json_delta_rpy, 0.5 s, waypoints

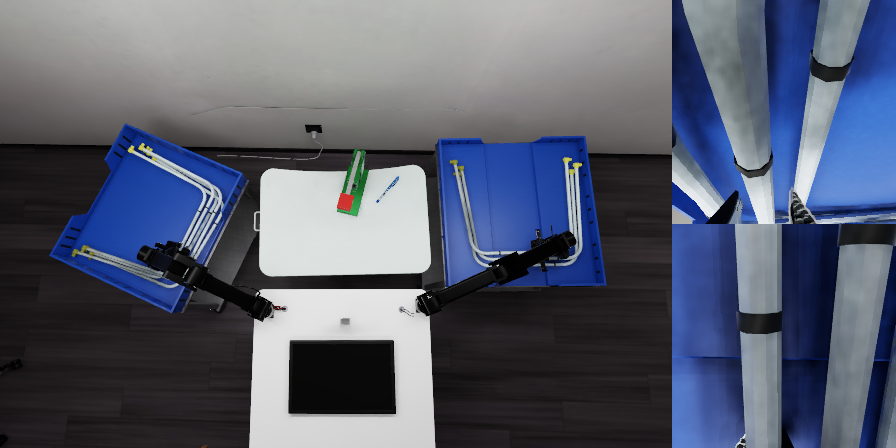R 204 -811 -23, 0 -10 -100, -100 0 0, 12. L 271 664 28, 46 -14 -87, 44 90 9, 24. Camera 6 3 1712, 20 1 -98, -3 -100 -2

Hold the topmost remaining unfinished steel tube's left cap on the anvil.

{"right": {"position": {"x": -1.6, "y": -2.2, "z": 18.1}, "rotation": {"roll": -0.5, "pitch": 0.6, "yaw": 0.1}, "grip": 0.00}, "left": {"position": {"x": -4.5, "y": -32.1, "z": 99.9}, "rotation": {"roll": -1.4, "pitch": 1.1, "yaw": 0.2}}}
